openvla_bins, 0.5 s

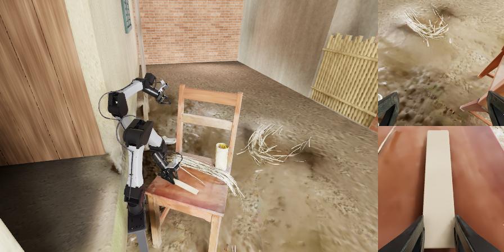R -80 307 1127, 59 81 4, -51 42 -75, 34. L -150 -185 1407, 80 38 46, 26 47 -84, 98. Camera 847, 0 -87 -50

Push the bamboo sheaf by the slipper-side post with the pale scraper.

128 128 128 128 128 128 0 128 128 128 128 128 128 255
